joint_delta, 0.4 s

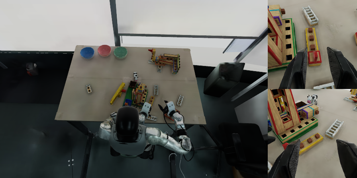R joints 29 -70 -17 -18 62 1 31, 260 -229 131, 78 54 -31, 57 -82 0, 52. L joints -53 -2 -66 -16 -76 30 90, 240 -133 115, 80 -39 -46, -42 -91 4, 28. Camera -180 -18 1139, 48 0 -88, 4 -100 2

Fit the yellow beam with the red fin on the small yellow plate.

R501500504502498497501502 L538440523597576531482499
